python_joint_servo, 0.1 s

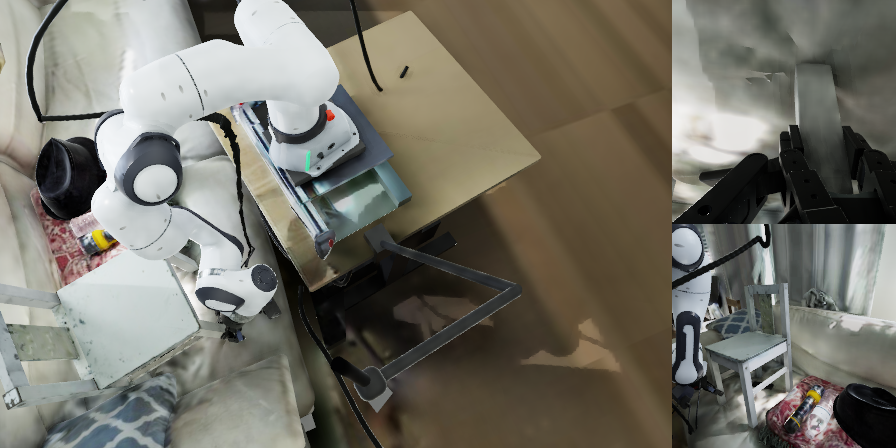R joints 4 82 21 -107 -144 133 146, 399 218 29, 48 -8 -87, 1 100 -8, 31. Camera 243 591 1358, -20 -34 -92, -86 51 0
arm.servo_j([0.069, 1.424, 0.365, -1.876, -2.512, 2.316, 2.549])
arm.gripper.move(0.031)

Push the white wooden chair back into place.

arm.servo_j([0.044, 1.413, 0.370, -1.915, -2.531, 2.309, 2.574])
arm.gripper.move(0.000)
